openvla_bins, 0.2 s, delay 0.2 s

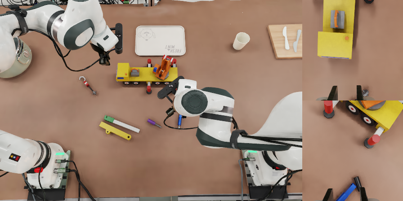R 121 20 904, -1 4 100, 79 -61 3, 38. L -199 -181 902, 2 37 93, 6 93 -37, 28. Camera 1033, -1 -35 -94

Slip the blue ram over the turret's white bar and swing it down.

129 147 134 143 128 154 107 128 128 128 128 128 128 78
